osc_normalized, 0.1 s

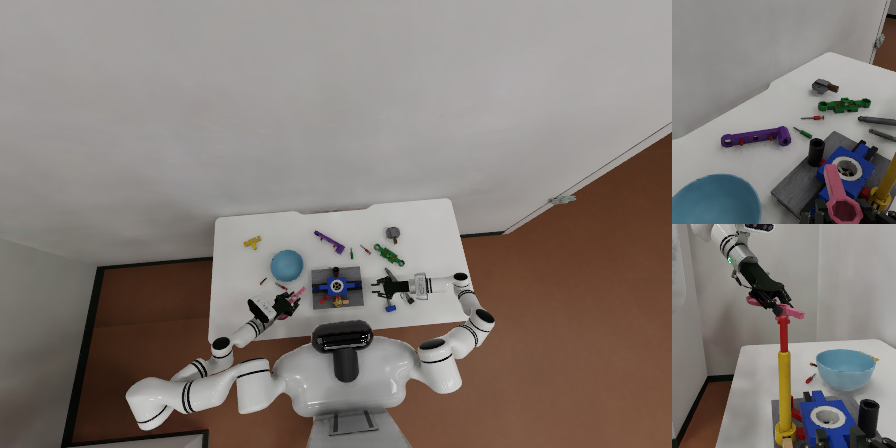R 251 -153 167, 8 95 -32, 100 -8 3, 22. L 237 169 224, 51 -59 -63, -75 -66 2, 28. Camera 74 11 1396, 36 -2 -93, -10 -100 -1

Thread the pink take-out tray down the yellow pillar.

[0.000, 0.000, 0.000, 0.000, 0.000, 0.000, 0.25, -0.006, -0.073, 0.035, -0.011, -0.007, -0.070, 1.00]
